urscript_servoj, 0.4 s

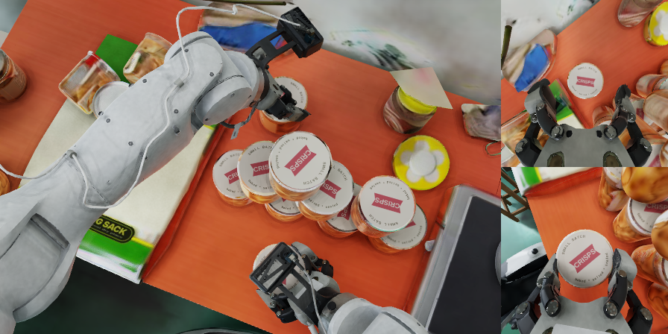R joints -71 -45 34 -116 -58 0 40, 308 -23 68, 37 61 -70, 86 -52 1, 88. L joints 28 -81 -36 -54 44 -11 -54, 601 27 127, 40 -38 -83, -69 -73 0, 109. Camera 230 9 936, 27 5 -96, 20 -98 0
servoj([-1.2452, -0.7920, 0.5923, -2.0309, -1.0198, -0.0065, 0.7046]) # right
rq_move(68) # right
servoj([0.4820, -1.4064, -0.6282, -0.9456, 0.7691, -0.1860, -0.9405]) # left
rq_move(24) # left

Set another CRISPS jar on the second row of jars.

servoj([-1.2334, -0.7755, 0.6116, -2.1035, -0.9932, 0.0151, 0.7779]) # right
rq_move(155) # right
